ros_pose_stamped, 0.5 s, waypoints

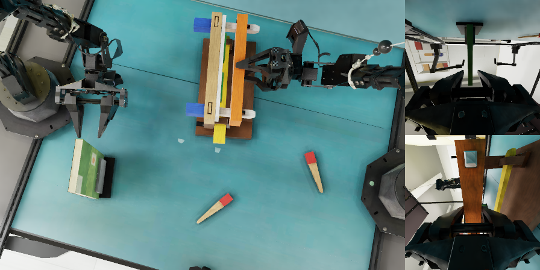R 160 -10 135, -18 98 0, -1 0 -100, 44. L -67 275 125, -94 -21 -26, 21 -98 -1, 38. Camera -206 -21 979, 23 6 -97, 26 -97 0
right_pose: {position: {x: 0.1604, y: -0.0100, z: 0.1349}, orientation: {x: -0.705, y: -0.063, z: 0.067, w: 0.704}}
right_gripper: {position: 0.0438}
left_pose: {position: {x: -0.0668, y: 0.2755, z: 0.1248}, orientation: {x: 0.788, y: 0.088, z: -0.606, w: 0.062}}
left_gripper: {position: 0.0375}

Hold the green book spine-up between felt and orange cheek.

right_gripper: {position: 0.0000}
left_pose: {position: {x: -0.1095, y: 0.2675, z: 0.1134}, orientation: {x: 0.790, y: 0.080, z: -0.605, w: 0.060}}
left_gripper: {position: 0.0380}
